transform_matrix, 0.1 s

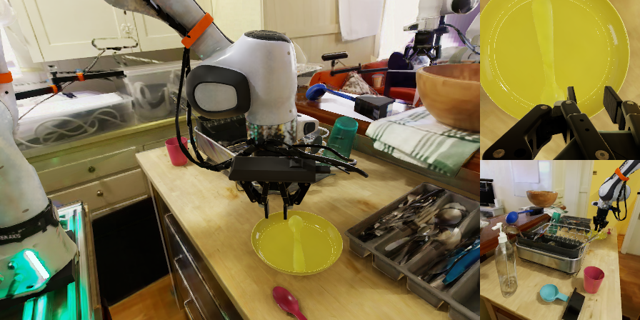R 469 -248 69, 7 5 -100, -75 66 -2, 35. Camera 188 -645 427, 41 80 -43, 87 -48 -6
matrix: -0.660 -0.748 0.070 0.469 -0.747 0.663 0.046 -0.248 -0.081 -0.022 -0.996 0.069; gripper: 0.035

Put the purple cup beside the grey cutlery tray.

matrix: -0.698 -0.707 0.110 0.435 -0.705 0.706 0.064 -0.208 -0.123 -0.033 -0.992 0.087
